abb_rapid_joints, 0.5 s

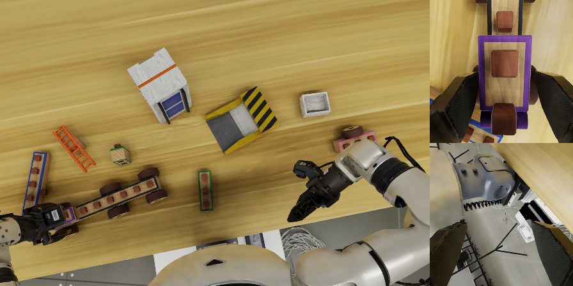R joints -37 -81 70 -4 68 53 68, 103 -176 138, -44 69 -57, 30 -49 -82, 63. L joints -1 70 -21 38 -7 -27 -68, 178 327 66, 9 -36 -93, -98 -22 -1, 51. Camera 126 -11 894, 19 -4 -98, -18 -98 0
T_ROB_R: MoveAbsJ [-36.8,-81.4,70.2,-3.7,67.8,53.4,67.7], vmax, fine, tool0;
T_ROB_R: g_MoveTo 62.6;
T_ROB_L: MoveAbsJ [-0.7,70.5,-21.0,37.7,-6.8,-27.1,-68.1], vmax, fine, tool0;
T_ROB_L: g_MoveTo 51.2;

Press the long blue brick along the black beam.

T_ROB_R: g_MoveTo 64.0;
T_ROB_L: MoveAbsJ [1.1,72.8,-19.8,34.4,-9.0,-26.0,-68.5], vmax, fine, tool0;
T_ROB_L: g_MoveTo 51.3;
